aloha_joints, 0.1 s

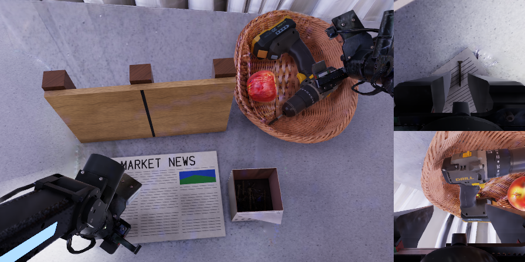R joints -9 128 98 -21 -10 -31, 570 -313 128, 63 9 -77, -36 91 -19, 83. L joints -20 103 44 -32 1 14, 234 168 24, -2 0 -100, 55 84 -1, 25. Camera 143 0 709, 42 -1 -91, -1 -100 1
[-0.345, 1.797, 0.762, -0.553, 0.020, 0.247, 0.30, -0.164, 2.226, 1.704, -0.371, -0.174, -0.547, 0.99]

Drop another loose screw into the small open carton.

[-0.345, 1.821, 0.753, -0.514, 0.020, 0.248, 0.31, -0.164, 2.226, 1.704, -0.371, -0.174, -0.547, 1.00]
